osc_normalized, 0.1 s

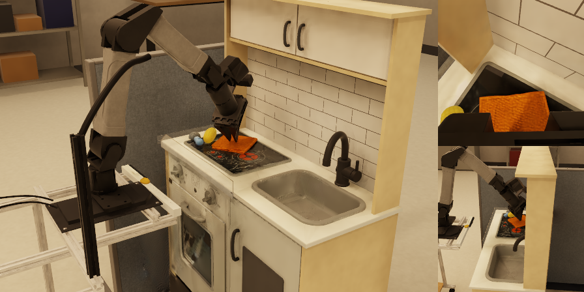R 410 60 23, 55 29 -78, 49 -87 3, 18. Camera -341 -1091 560, 48 79 -38, 85 -53 -1

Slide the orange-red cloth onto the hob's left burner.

[0.004, 0.003, 0.041, 0.000, 0.000, 0.000, 0.51]
